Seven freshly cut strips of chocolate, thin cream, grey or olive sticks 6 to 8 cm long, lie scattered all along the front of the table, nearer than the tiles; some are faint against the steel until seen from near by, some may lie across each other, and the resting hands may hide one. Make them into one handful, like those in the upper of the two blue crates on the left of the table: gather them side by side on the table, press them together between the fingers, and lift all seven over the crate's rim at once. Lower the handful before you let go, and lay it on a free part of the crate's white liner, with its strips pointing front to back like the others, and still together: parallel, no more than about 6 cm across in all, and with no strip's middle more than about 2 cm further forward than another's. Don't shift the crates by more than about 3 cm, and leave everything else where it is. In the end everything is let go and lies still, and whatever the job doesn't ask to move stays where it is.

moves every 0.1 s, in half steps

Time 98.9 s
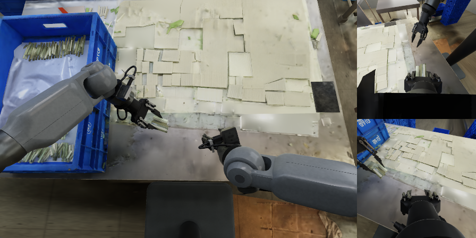C573 R522697297483587547594500533060e614597239 L473692303553583482470498405048e395590248

L453432520500468494500
L451436522500466494500
L449438522502464494500
L447436520502466494500
L449438520502466494500
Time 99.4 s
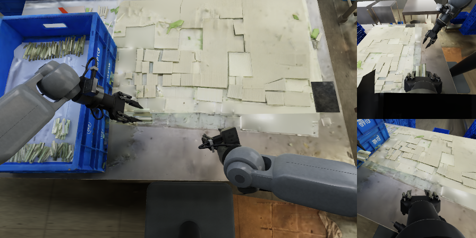C573 R522697297483587547594500533060e614597239 L459677308559581500502499400048e381586234

L449440522502464494500e453502442
L447440520502464496500e455508440
L447442522502464496500
L447442522504466496500
L445444522504464496500
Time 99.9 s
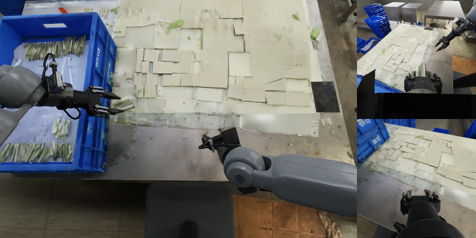C573 R522697297483587547594500533060e614597239 L446665313558579518531499405048e372586221

L443448521504464496500
L443450521502464496500
L443452521502462496500
L443454523504462498500
L467470513504478498500
